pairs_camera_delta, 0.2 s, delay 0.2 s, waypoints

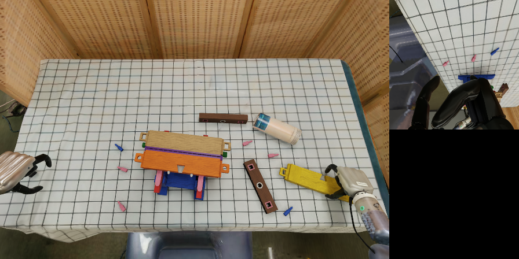R 467 192 796, -51 30 81, 25 -85 47, 79, tips -28 86 126, -38 150 137, -40 85 90, -52 87 72, -66 87 59. L -429 134 648, 49 40 78, 17 -92 36, 54, tips 19 90 119, 39 134 139, 33 85 81, 45 87 64, 61 89 53. Camera 850, -1 -38 -93

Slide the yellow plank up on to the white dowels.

R: position x=+1 y=+4 z=+9 rotation rx=+0.1 ry=+0.2 rz=+0.4 grip=-1 thumb thumb_x=+0 thumb_y=+1 thumb_z=-1 index index_x=+0 index_y=-1 index_z=+0 | L: position x=-1 y=-1 z=+0 rotation rx=+0.1 ry=+0.2 rz=+0.1 grip=+5 thumb thumb_x=+0 thumb_y=+0 thumb_z=-1 index index_x=+0 index_y=-1 index_z=+0 ring ring_x=+0 ring_y=+0 ring_z=+0
